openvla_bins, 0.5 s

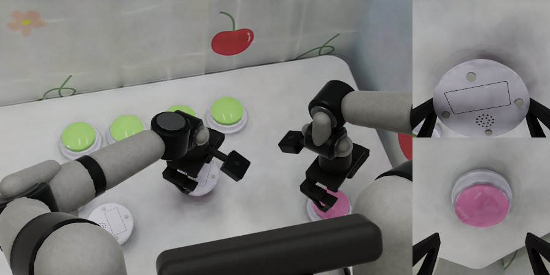R 244 99 1163, 16 63 76, 61 -67 42, 89. L -22 70 1227, 2 56 83, -46 74 -49, 87. Camera 1109, 0 -55 -83

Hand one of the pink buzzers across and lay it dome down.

129 129 129 128 130 127 255 127 128 129 128 128 128 130
